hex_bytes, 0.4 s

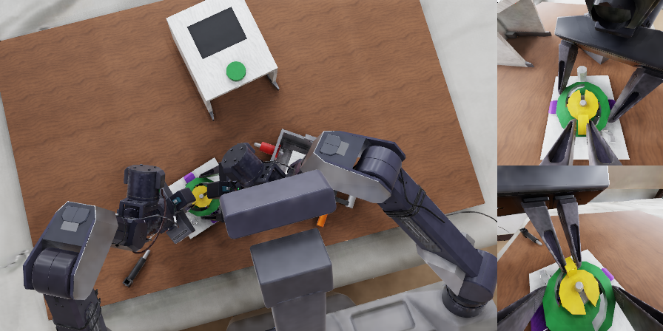R -89 1274 130, -72 70 -4, -6 -1 100, 80. L -122 1259 113, 42 87 27, 54 0 -84, 12. Camera 1342, 0 99 15, 100 0 0

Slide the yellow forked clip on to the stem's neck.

8247FF7EA80380F8070038097F88028077E8803B0F
